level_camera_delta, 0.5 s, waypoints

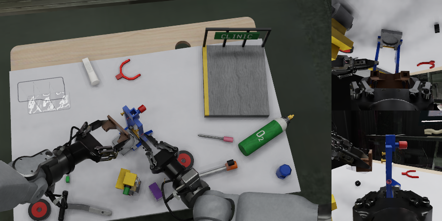R -66 1202 373, -62 26 74, 77 0 64, 12. L -130 1154 372, 63 52 58, -72 10 69, 79. Camera 1270, 0 94 35, 100 0 0

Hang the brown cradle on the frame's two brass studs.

R500500500499500500488 L510496499511513507459
